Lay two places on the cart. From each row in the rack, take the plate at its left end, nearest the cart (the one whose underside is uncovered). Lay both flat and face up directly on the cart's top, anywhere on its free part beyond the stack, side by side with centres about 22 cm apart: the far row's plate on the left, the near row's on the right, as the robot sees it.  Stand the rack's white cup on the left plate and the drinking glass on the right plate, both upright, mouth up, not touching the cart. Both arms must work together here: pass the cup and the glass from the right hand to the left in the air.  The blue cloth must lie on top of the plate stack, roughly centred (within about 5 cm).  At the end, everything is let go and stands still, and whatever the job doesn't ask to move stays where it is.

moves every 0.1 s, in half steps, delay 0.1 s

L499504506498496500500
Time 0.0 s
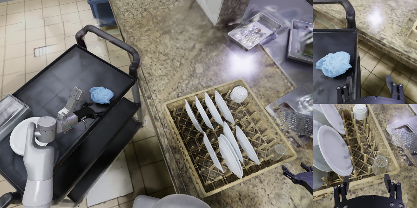C561 R635707289491558581599498513071e606712178 L432710362548558566582498443071e394704247

L497506510498492500500
L493514523494484503500
L490520533490476503500
L491520541490472503500
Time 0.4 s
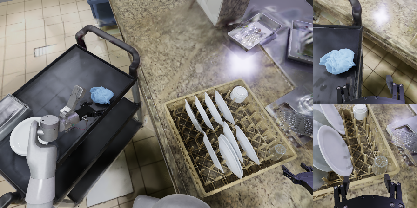C561 R635707289491558581599498513071e606712178 L430713365540561568587498451071e395705249

L491522543490470503500e512500539
L491522545490470501500e488466532
L481526542487468506500
L479526545487468508500
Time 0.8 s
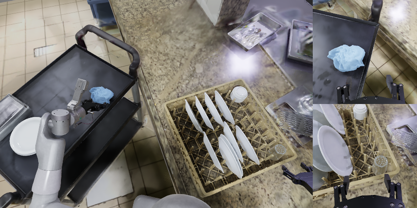C561 R635707289491558581599498513071e606712178 L428718374524567571596495472071e397705257

L487522542489472507500
L493512527494482505500
L497510523496486500500
L495514525494484501500e516496530
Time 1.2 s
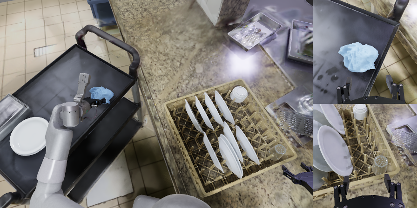C561 R635707289491558581599498513071e606712178 L424722381509572569599498489071e400702265

L497514525494484501500e516494532
L496508521496488502500
L498508516496490500500
L499508512496492500500
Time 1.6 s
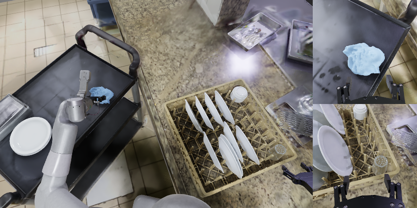C561 R635707289491558581599498513071e606712178 L423724385501574567600499500071e402702270

L499506512496492500500e493478513
L499506512496492500500e485468512
L485504512496490504500
L495504509498494502500
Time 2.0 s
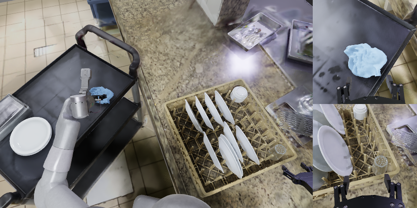C561 R635707289491558581599498513071e606712178 L422726387496576565600500506071e403699273

L501502506e494488505
Le490486499
L494498501
hold
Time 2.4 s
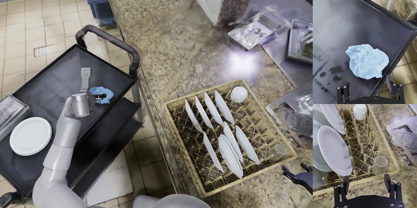C561 R635707289491558581599498513071e606712178 L422726388495577564600500507071e403698274

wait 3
L499506510
L500512518
L503524540
L504534556e518476538
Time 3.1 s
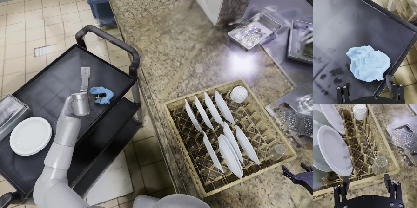C561 R635707289491558581599498513071e606712178 L421728391494576564600501508071e404697276

L507524542e507472529
L497522541
L496530553
L504526538
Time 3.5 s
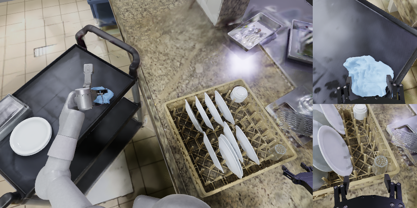C561 R635707289491558581599498513071e606712178 L421734401495576564600501508071e407694282

L504522522
L502526518
L505534511
L504532504e500496504
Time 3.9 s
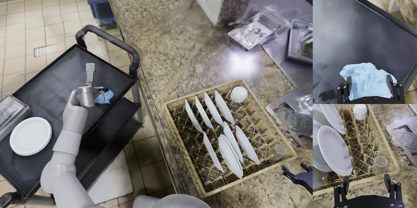C561 R635707289491558581599498513071e606712178 L421739406495576564600500508071e411693286

L502532500e498496500
L498530498
L498530496
L502534496
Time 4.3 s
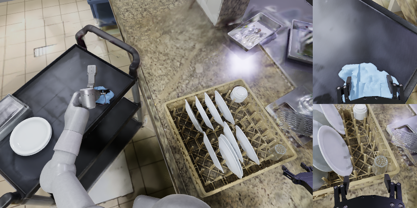C561 R635707289491558581599498513071e606712178 L421743407495576565600500508071e411693286

L506526495
L507522493
L507518491496500500460
L507518491496500500460
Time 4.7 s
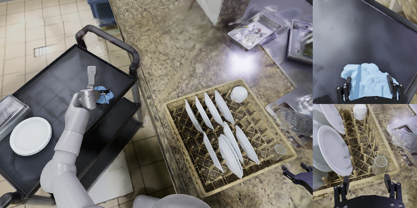C561 R635707289491558581599498513071e606712178 L421745407494575566600500509068e411694286

L507520491496502500460
L507526487494502501460
L502528486492502501464
L502526486492502501464
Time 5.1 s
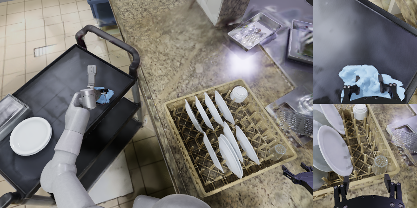C561 R635707289491558581599498513071e606712178 L422744408495574567600499508036e411694286

L502524486494502501464
L501522488494500501490
L501520488494500501490
L501518488494500501490
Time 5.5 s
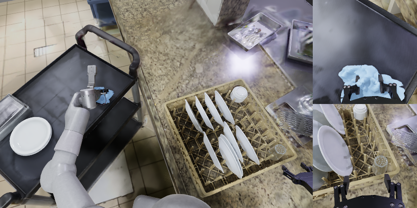C561 R635707289491558581599498513071e606712178 L422744408495575566600499508036e411694286

L501516488494502503490
L503512488494502503490
L503506490
L501498492
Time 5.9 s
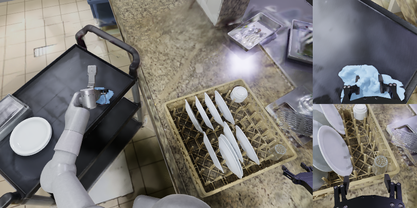C561 R635707289491558581599498513071e606712178 L422744407495576565600500508036e411693286

L501476494
L500454496
L500436502e488472503
L500430502e489468505
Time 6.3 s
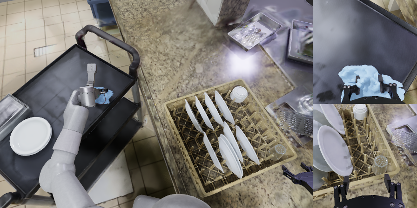C561 R635707289491558581599498513071e606712178 L422738406495577564600500508036e410692286

L496436502
L500444502
L500468502
L500486502
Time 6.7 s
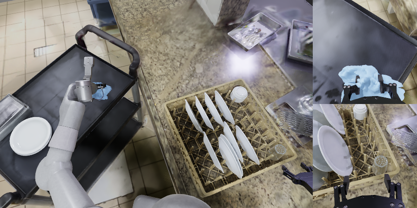C561 R635707289491558581599498513071e606712178 L422727406495577564600500508036e409687287

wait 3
Le498502498
L498498502504500498490e498506496
L494498505505502493490e497512490
L489498505507502491490e495518489
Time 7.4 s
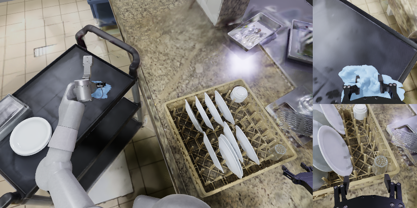C561 R635707289491558581599498513071e606712178 L422726406496576565600499507036e409688287

L481496506511502489490e494522483
L474498505513502488490e492526479
L464496502515502488490e489530475
L456494499517502488490e489532471
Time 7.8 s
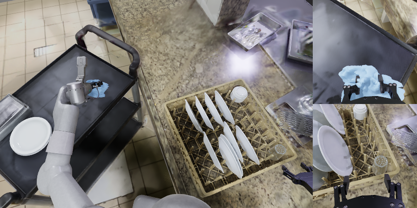C561 R635707289491558581599498513071e606712178 L418725408503570571600492505036e407692284

L443494492517502490490e488532467
L432494484515502492490e488532463
L421494475515502494490e485532459
L409496464514502496490e485530455
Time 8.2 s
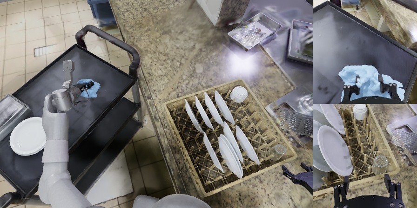C561 R635707289491558581599498513071e606712178 L406723406508561579599485501036e405698277

L400500453512502499490e485528453
L395500442510500503490e484526449
L389504428507500505490e482522448
L390506418503502508490e482518448
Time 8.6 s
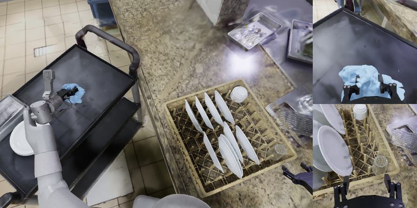C561 R635707289491558581599498513071e606712178 L386723396510555583599486497036e402703268

L389508410499500508490e484514447
L394510403497500508490e484512449
L400508399495500509490e484508449
L408508396493500509490e486506451
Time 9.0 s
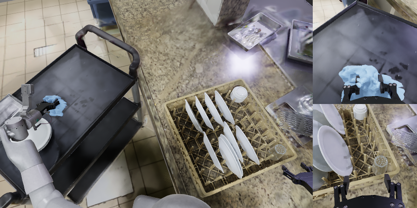C561 R635707289491558581599498513071e606712178 L365724378508557582600492496036e399706258

L416506397491498509490e487502455
L426506400489498507490e489500459
L435502409489498507490e490498463
L447500420491498505490e490498469
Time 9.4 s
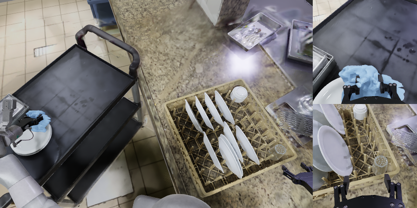C561 R635707289491558581599498513071e606712178 L349726357504563578600497497036e396707250

L460500434493498505490e493498475
L470500451494498503490e496498480
L482500470e497498488
L492500487e499500494
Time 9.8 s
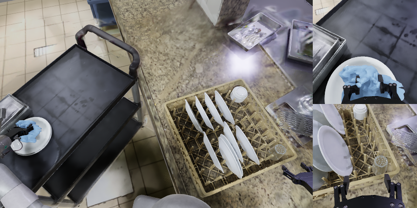C561 R635707289491558581599498513071e606712178 L342726346502567574600500498036e395706245

L497500494
L498502496
hold
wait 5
L498506500
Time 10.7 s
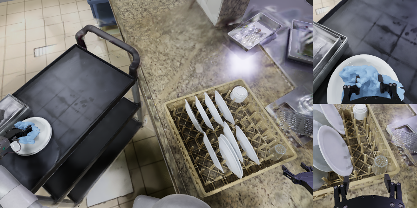C561 R635707289491558581599498513071e606712178 L341726345501567574600500498036e395706245

L496512502
L493524505
L491530507e493490491
L493528507e490488487
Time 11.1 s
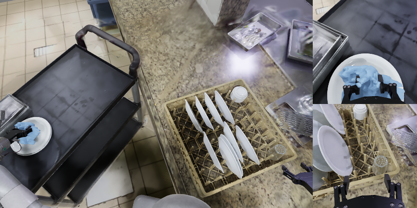C561 R635707289491558581599498513071e606712178 L340729346502566575600500498036e395706245

L492522499
L494516501
L494512503
L494512505
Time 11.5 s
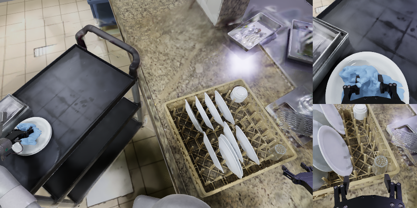C561 R635707289491558581599498513071e606712178 L339733346502567574600500498036e394705244

L496510504
L496510504e491490493
L496510504e491488493
L494510499
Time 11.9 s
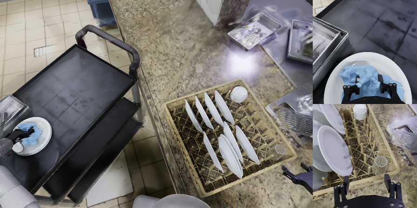C561 R635707289491558581599498513071e606712178 L339735347502566575600499498036e394704244

hold
hold
hold
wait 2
L500498500500500502522
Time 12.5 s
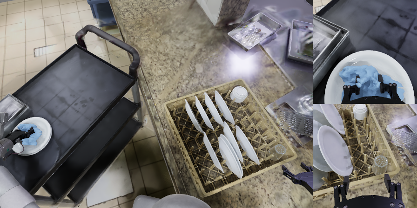C561 R635707289491558581599498513071e606712178 L338736346502567574600500498036e393703243

L500498500500500500522
L500500500500502500520
L500502500500500500506
hold
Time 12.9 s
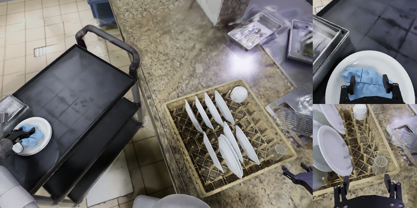C561 R635707289491558581599498513071e606712178 L338736347501567574600500498057e393703243

hold
hold
hold
L500492498
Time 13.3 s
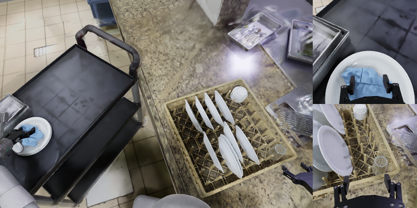C561 R635707289491558581599498513071e606712178 L338736347501567574600500498057e393703243

L500484496
L499462494
L499446494
L499434494500502502488
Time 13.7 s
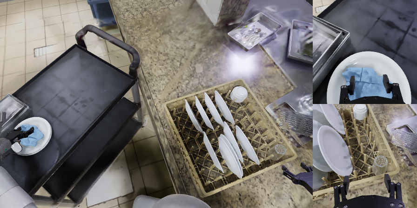C561 R635707289491558581599498513071e606712178 L338732346502567574600499499057e392702242

L499436492500502502488e480466486
L497440494500500502480e480466484
L497452492498500502486
L498472496498500502491
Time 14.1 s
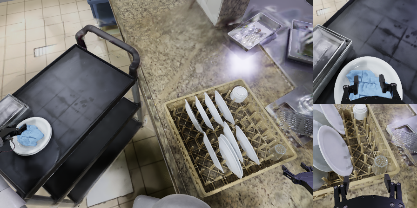C561 R635707289491558581599498513071e606712178 L338720344502567574600499498039e389697240

L500488500
hold
hold
hold
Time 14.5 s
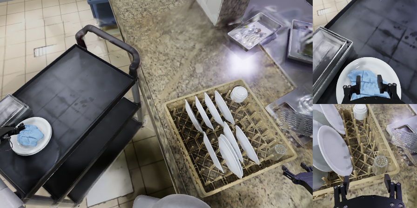C561 R635707289491558581599498513071e607712179 L338717344501567574600500498034e389696240

hold
R498500502e500500502
R491498511502498502500e503502508
R479496527504494504500e504506516
R466492540507492505500e507508523
R458486551511488507500e510510531
R447482560513486509500e510510537
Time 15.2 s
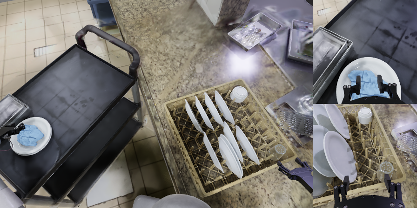C561 R630707295486555583599500517071e607713182 L338717344501567574600500498034e388695240

R437478568513484509500e513510545
R426472573513482509500e516510553
R416464578513480511500e517508558
R406460577513478511500e519504564
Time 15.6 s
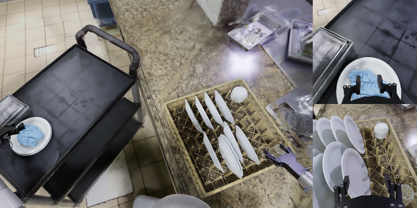C561 R616703309472546584596505529071e610715191 L338717344501567574600500498034e388695240

R400456576513478509500e518500566
R392454573513478509500e518496570
R385450568511476507500e520490572
R382452562509476505500e521484576
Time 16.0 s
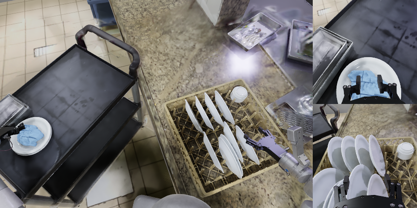C561 R595695323456537582589510544071e613715204 L338717344501567574600500498034e388695240

R381452554508476503500e521478576
R380458546506478503500e521472574
R384464537502480500500e520466572
R389474531500480496500e520458572
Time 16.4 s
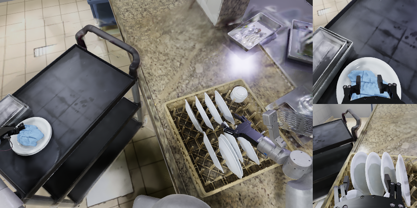C561 R571688334442532575581511558071e617710218 L338717344501567574600500498034e388695240

R396480524497482494500e520452568
R408488519495486491500e517448562
R417498514495488489500e517444558
R431508510492490487500e516440551
